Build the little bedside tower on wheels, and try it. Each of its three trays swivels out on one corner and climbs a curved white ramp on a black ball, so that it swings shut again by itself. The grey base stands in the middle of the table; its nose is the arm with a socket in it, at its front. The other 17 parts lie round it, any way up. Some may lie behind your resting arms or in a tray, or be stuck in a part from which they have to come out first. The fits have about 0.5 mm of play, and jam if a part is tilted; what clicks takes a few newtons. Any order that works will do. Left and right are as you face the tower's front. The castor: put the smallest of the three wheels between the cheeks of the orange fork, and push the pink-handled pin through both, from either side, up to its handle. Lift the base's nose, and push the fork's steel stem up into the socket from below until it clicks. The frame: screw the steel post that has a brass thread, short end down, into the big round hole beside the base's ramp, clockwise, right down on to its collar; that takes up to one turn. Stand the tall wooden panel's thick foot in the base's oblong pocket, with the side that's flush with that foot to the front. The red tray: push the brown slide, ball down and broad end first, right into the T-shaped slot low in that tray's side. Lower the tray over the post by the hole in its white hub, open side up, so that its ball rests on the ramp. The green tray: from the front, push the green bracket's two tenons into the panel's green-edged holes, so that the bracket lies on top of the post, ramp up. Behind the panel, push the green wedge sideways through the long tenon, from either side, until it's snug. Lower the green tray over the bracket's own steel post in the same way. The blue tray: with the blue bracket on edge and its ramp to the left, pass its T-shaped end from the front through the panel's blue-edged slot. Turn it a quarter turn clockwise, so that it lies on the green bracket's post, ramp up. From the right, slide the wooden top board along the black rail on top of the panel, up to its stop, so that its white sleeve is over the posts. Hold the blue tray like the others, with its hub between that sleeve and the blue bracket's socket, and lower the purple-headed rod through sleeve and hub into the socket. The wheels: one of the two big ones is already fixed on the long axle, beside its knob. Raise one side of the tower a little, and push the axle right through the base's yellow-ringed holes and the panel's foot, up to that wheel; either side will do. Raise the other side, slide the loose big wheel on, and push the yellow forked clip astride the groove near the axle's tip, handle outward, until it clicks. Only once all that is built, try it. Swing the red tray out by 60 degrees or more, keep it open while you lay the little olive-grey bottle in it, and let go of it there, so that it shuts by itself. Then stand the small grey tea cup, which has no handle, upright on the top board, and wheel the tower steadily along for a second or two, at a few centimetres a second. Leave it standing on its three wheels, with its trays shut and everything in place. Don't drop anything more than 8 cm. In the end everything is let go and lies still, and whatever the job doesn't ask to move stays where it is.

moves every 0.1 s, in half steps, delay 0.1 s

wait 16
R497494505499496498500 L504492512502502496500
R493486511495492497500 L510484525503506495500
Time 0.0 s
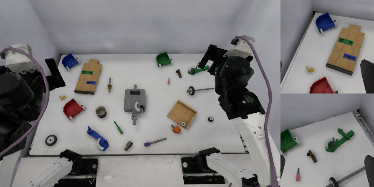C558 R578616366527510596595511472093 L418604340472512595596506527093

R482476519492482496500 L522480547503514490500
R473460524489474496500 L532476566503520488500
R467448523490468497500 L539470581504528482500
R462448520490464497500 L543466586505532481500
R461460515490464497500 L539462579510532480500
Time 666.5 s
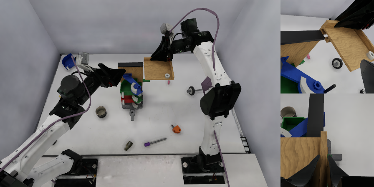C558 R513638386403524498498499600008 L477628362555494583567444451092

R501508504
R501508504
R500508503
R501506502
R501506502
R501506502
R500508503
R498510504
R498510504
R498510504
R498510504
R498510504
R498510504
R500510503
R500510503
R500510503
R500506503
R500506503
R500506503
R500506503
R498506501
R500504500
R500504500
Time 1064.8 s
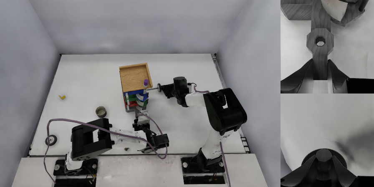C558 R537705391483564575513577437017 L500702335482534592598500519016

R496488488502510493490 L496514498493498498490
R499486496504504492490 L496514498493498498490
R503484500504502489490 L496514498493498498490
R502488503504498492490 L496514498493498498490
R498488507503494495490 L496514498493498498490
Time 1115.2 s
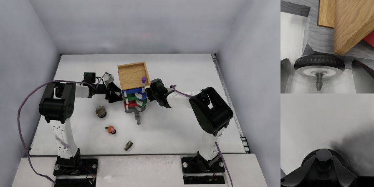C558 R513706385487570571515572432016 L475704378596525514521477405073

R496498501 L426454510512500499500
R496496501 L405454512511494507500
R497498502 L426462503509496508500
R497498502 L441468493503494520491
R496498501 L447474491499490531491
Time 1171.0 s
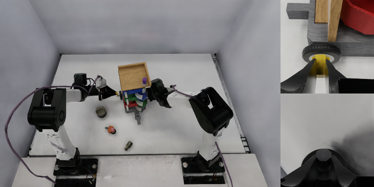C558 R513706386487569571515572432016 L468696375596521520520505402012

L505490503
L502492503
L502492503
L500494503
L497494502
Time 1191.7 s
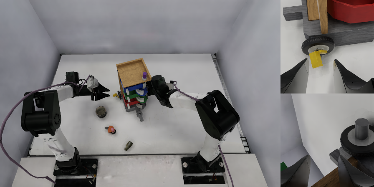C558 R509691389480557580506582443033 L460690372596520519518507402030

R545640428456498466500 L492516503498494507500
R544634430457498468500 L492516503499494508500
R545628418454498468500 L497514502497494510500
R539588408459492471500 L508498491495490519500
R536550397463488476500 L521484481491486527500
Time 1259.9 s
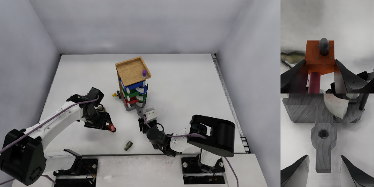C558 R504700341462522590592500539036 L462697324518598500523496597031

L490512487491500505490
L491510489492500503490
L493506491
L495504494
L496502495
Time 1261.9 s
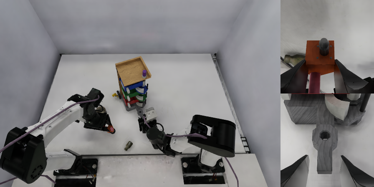C558 R504700341462521590592500539036 L461698322517599497523499597031

R500500500500500500487 L518506516524522489490
R500502500500500500490 L524506524533530484490
L535498538544536478490
R500500500500500500477 L543488545551538475490
R500500500500500500477 L547486547553540473490
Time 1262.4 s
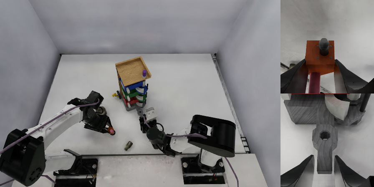C558 R504700341462521590592500539020 L462701322520598503534491593031

R500500500500500500485 L549482543553542473490
R500500500500500500485 L552478546554542475490
R500500500500500500485 L552474546557542475490
L552470543557542475490
L551466542560542476490
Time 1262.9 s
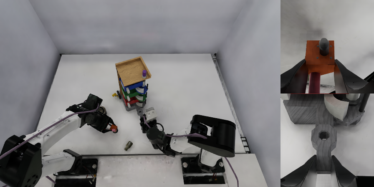C558 R504700341462521590592500539016 L465703326529594518549469581031

L552462543561542477490
L552460540564542478490
L551456542564542478490
R498494501497500500490 L549450540565542479490
R497486502495500497490 L549446540566540481490
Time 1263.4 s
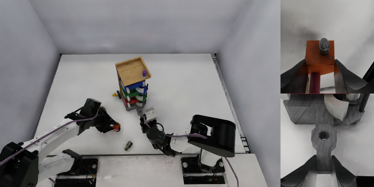C558 R504700341462521590592500539016 L469703329542584534563446556031

R498480504492498496490 L549444540568540482490
R494474505490498497490 L551444539568540482490
R492472506490498497490 L551444539569540484490
R492472506490500497490 L552444540569542484490
R492470506490500497490 L553446542570542485490
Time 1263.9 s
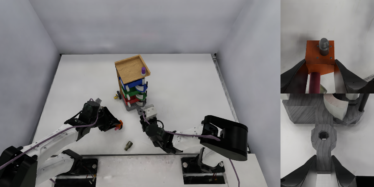C558 R504697341463528588592499539016 L472702331552573545570433527031

R492470506490500497490 L556444545572542484490
R492468506490500497490 L559452545571544487490
R491468507490500497490 L559454543570544488490
R491466507490500497490 L560454544570546488490
R491466507490500497490 L560452544573546489490
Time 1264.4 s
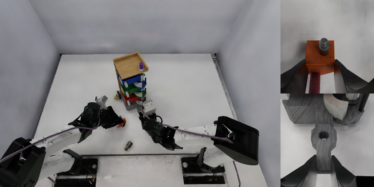C558 R504694342464535586592499539016 L476703335562560550572431494031

R492466509490500497490 L559452543574546487490
R492466509490500497490 L555452538575544489490
R492464509490500497490 L553450535578542489490
R492464509490500497490 L548454528577540491490
R493466508490500497490 L543458522573538493490
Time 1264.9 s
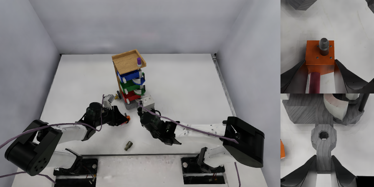C558 R503690343465543583592499539016 L482705340573546550567438459031

R493466508493500498490 L536462517569534494490
R492470506494500499490 L530464512560528496490
R494474505 L529468508559528497490
R494478505 L528470506562528497490
R495480504 L527472502566530499490
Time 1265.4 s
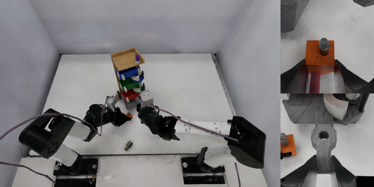C558 R503687344467549581592499539016 L485704342581532549558454433031

R495482504 L526474497568530500490
R495482504 L522472495553522499490
R494482505 L519472498539516497490
R494482505 L514474499526510497490
R494482505 L514474499519508495490
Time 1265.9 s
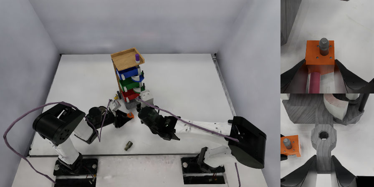C558 R503687344466549581592499539016 L487704342586523546551473418031

R494482505 L514474499516508495490
R494482505 L516474498515508493490
R494482505 L516474498512508493490
R495484504 L516474498512508493490
R495486504 L516474498512508493490
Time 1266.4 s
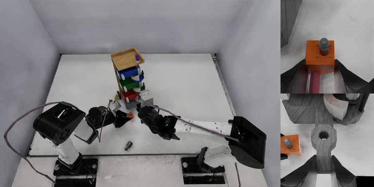C558 R503687344467549580592499539016 L487704342586523546550476417031

R495486504 L516474498512508493490
R494486505 L516474498512508493490
R494486505 L516474498512508493490
R494486505 L516474498512508493490
R494486505 L514474499512506493490
R494486505 L513474500512506493490
R494486505 L510476503511502494490
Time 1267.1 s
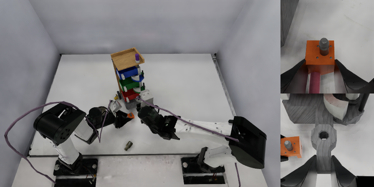C558 R503687344467550580592499539016 L488704342587522544549476416031

R494486505 L507480505508502494490
R494486505 L507480505508500494490
R495486504 L505482506508500494490
R495486504 L505482506508500494490
R497488505 L504482505506500495490
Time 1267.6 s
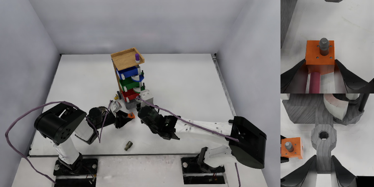C558 R503687344467550580592499539016 L488703341588520544548477415031

R497488505 L504480505506500495490
R497488505 L504480505506500495490
R495488504 L504480505506500495490
R497486505 L504480505506500495490
R497486505 L504480505506500495490
R497488505 L509492505503500498490
R495488504 L514502504497500500490
R497488505 L519502508
R497486505 L524500514
R497488505 L526498523
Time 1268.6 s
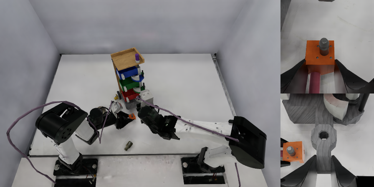C558 R503687344467550580592499539016 L490704340589520542546477414031

R497486505 L525498526499494498490
R497488505 L523502525499492498490
R497488505 L521504524496492498490
R495488504 L523498525498492497490
R495488504 L525490529499492496490
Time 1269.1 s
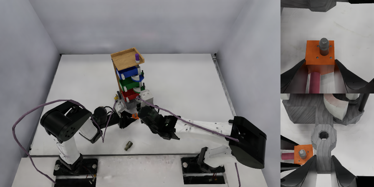C558 R503687344467550580592499539016 L494704341589521540544477413031

R497488505 L525492529500492497490
R497488505 L524492527500492497490
R497488505 L519496524499492498490
R497488505 L517498522498492497490
R497488505 L517500522498492497490
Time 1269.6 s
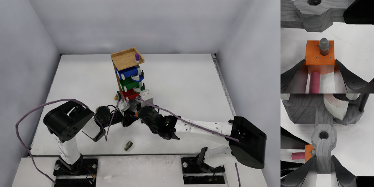C558 R503687344467550580592499539016 L498703343589519541544478413031

R497488505 L517500522498492497490
R495488504 L515494522498492497490
R495488504 L510490523500492497490
R497488505 L505486522502492496490
R497488505 L502484522503492498490
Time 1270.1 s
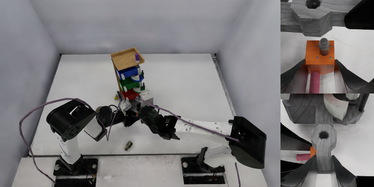C558 R503687344467550580592499539016 L500704343589519541544477414031

R497488505 L503484520503492498490
R497488505 L503484520503492498490
R497488505 L503484520502494496490
R497488505 L503484520502494496490
R497488505 L504484518502494496490
R497488505 L505484516502494496490
R497488505 L505484516502494496490
R495488504 L504484518502494496490
R495488504 L504484518502494496490
R497488505 L504484518502494496490
R497488505 L504484518502494496490
R497488505 L504484518502494496490
R497488505 L504484518503494498490
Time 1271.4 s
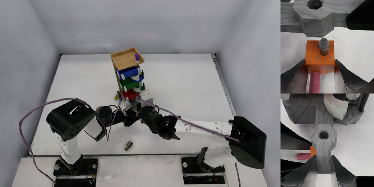C558 R503687344467550580592499539016 L500704343589519541545477414031

R497488505 L506486513
R497488505 L502490509
R495488504 L501496504
R495488504 L500496503
R495488504 L500496503
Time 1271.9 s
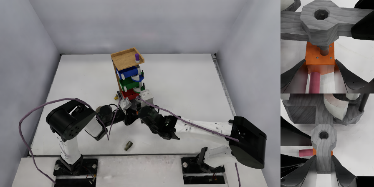C558 R503687344467550580592499539016 L500702345588518544547477415031

R497488505 L500496503
R497488505 L500496503
R497488505 L501496502
R497488505 L501496502
R497488505 L501496502
R497488505 L500496503
R495488504 L501496502
R497488505 L501496502
R497488505
R497490505
R495488504 L502490506
R495490504 L502482509500500497490
R495490504 L502480509
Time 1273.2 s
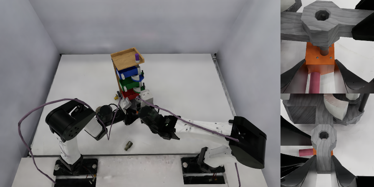C558 R503687344467550580592499539016 L500702345588518544547477415031

R497490505 L502484506
R497490505 L500494503
R497490505 L500496503
R495490504 L500492503
R495490504 L500490503500502497490
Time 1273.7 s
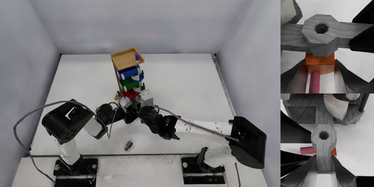C558 R503687344467550580592499539016 L501699346588517544547477415031

R495490504 L498486504
R497490505 L499484506
R497490505 L499482506
R497490505 L501480507
R495492504 L501480507
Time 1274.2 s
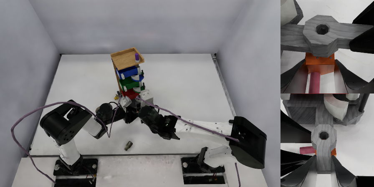C558 R503686344467549580592499539016 L501699347588518544547477415031

R497492502 L502478506503502495490
R498494504 L502480506503502495490
R498494504 L502482506503504495490
R498496504 L501488502502504496490
R498496504 L500494497
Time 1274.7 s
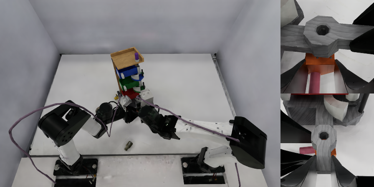C558 R503686344466549581592499539016 L501698347588518544548476415031

R498496504 L500494497
R497496502 L500494497
R498498501 L500494497
L500494497
L500494497
L500494497
L500494497
L500496497
L500496497
L500496497
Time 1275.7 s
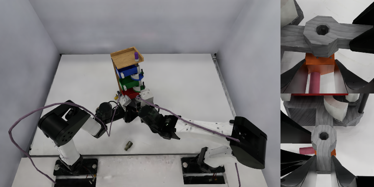C558 R503685344466548581592499539016 L501698347588517544547476415031

L502498496
L502498496
L502498496
L502498496
R500506497502500499490 L499504496500500500490
R503512495503500498490 L497510492
R504516492506500498490 L497512492503500500490
R504518492506500498490 L497512492506500501490
R507524489 L497514492504500505490
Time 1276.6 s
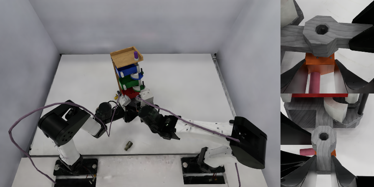C558 R503685345466546582592499538016 L500697347588516544547476415031

R507526489503498498490 L497514492505500509490
R509528488503498498490 L495514491503502510490
R509530488503498498490 L495516491501502512490
R507530487503498498490 L497514492499500508490
R509530488503498498490 L498514491498500507490
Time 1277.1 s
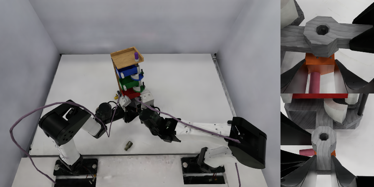C558 R503685344466543584592499538016 L500698347588516544547478415031

R509532488503498498490 L498514491502498503490
R509532488503498498490 L498514494504498502490
R509532488 L498514494508498501490
R507532487503498498490 L497520492509498505490
R506534488 L494522492509498508490
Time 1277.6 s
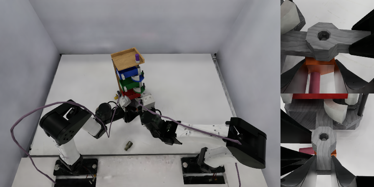C558 R503687344465539585592499538016 L500697347588514545547480414031

R506534488503500498490 L494522492507498512490
R505534491503500498490 L492522493507498512490
R505536491 L494524492504496512490
R505534491 L494522492503496510490
R505534491 L495522494502496509490
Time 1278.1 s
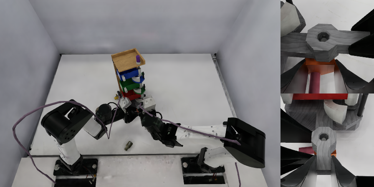C558 R503688343464535586592499538016 L500698347588514545547484413031

R502526493499498498490 L495516497501498507490
R501520494 L497510500
R501520494 L497510500
R501520494 L497510500
R501522494 L497510500
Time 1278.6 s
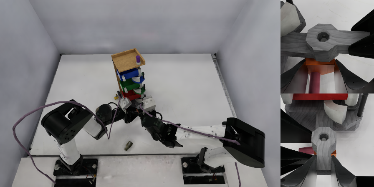C558 R503688343464534587592499538016 L500698347588514545547485413031

R501520494 L499510498
R501520494 L499510498
R501522494 L499510498
R501522494 L499510498
R501522494 L499510498
R501522494 L499510498
R501522494 L499510498
R501520494 L499510498
R502518493 L500508497
R502518493 L499508498
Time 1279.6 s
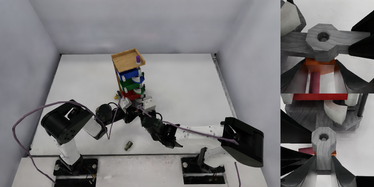C558 R503688343464533587592499538016 L500698347588515546548485413031

R502516493 L500508497
R502516493495498497490 L500508497
R502516493495498497490 L500508497
R502516493495498497490 L500508497
R502516493495498497490 L500508497
R502516493495498497490 L500508497
R502516493 L500506497
R503516495495498497490 L499504498
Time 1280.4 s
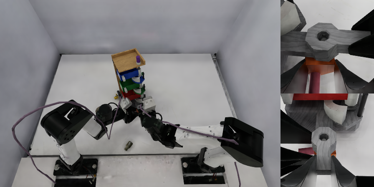C558 R503688343464533587592499538016 L500699347587516546548486413031

R503516495
R503516495
R502516493
R502516493
R503516495
R503516495
R503516495
R503516495
R503516495
R503514495500500497490 L500506497500500497490
R505514493505500496490 L499510496
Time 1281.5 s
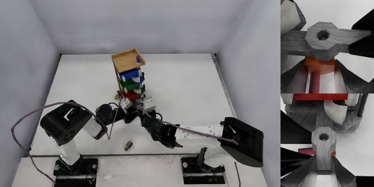C558 R503688343464533587592500538016 L500699347587517546548487414031

R505516493506500498490 L499512496503500498490
R506516495506500498490 L499512496506500498490
R506516495 L498512497507500499490
R505516496506500498490 L498510497507500502490
R505516493 L496510495505500503490
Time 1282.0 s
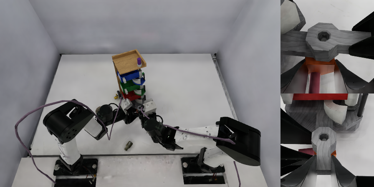C558 R503690343464530588592499538016 L500700347587517546548487413031

R505516493506500498490 L496512495504500505490
R505516493 L496512495
R505516493506500498490 L496514495500500500490
R505516496506500498490 L498512497503498498490
R505516496506500498490 L498514497508498494490
